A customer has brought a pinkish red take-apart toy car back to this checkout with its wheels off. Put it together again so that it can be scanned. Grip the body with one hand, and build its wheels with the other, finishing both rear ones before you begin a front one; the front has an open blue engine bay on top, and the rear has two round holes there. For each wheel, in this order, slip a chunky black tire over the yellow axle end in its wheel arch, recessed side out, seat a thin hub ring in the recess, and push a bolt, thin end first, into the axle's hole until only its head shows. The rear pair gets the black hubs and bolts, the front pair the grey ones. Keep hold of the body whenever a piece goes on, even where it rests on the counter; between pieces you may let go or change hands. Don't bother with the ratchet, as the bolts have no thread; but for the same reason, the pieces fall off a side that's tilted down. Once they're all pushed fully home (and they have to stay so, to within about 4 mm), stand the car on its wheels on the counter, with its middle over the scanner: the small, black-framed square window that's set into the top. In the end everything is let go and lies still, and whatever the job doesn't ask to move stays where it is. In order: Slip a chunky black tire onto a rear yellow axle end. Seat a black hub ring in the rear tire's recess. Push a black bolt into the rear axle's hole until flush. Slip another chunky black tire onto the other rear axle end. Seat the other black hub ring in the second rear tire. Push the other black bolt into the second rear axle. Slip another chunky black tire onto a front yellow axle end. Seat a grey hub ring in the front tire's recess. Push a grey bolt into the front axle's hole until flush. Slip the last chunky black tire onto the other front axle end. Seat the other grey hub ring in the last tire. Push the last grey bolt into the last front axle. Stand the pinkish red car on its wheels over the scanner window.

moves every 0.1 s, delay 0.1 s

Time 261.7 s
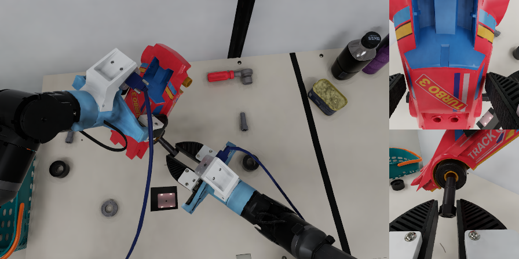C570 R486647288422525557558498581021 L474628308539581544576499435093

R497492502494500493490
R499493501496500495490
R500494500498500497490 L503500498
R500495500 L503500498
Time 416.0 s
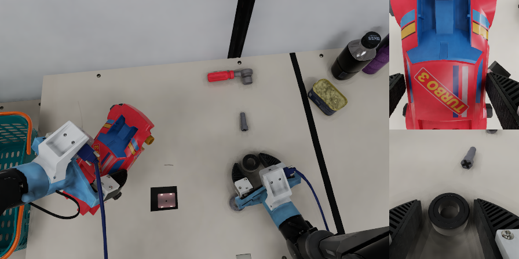C570 R535680291467548581592500538049 L453641283538582543575499434094

R501501499500501500482
R501501499500500500486
R500500500500500500486
R500500500500500500486
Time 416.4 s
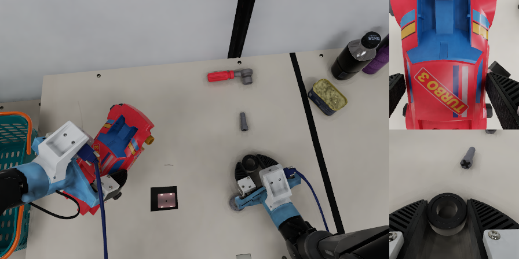C570 R535680291467548581593500537045 L453641283538582543575499434094

R500495500494500498490
R500489500489500496490
R500491501481500493490
R500494501475500490490
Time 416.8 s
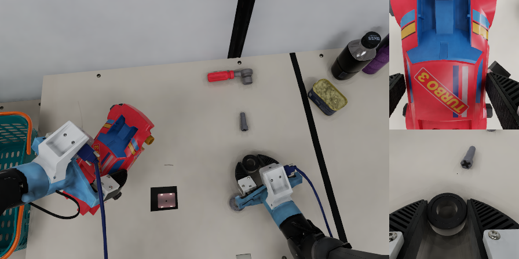C570 R534677290469556576593500538045 L453641283538582543575499434094

R502497500470500488490
R502497499468500487490
R502497498467500487490
R505496498468501487490
